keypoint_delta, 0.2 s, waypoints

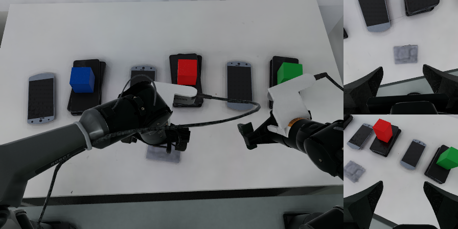R 203 613 248, -22 83 52, 92 0 40, 93. L -31 632 210, 1 100 7, 99 0 -15, 93. Camera 728, 1 92 40, 100 -1 0

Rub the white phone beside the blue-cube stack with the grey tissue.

done
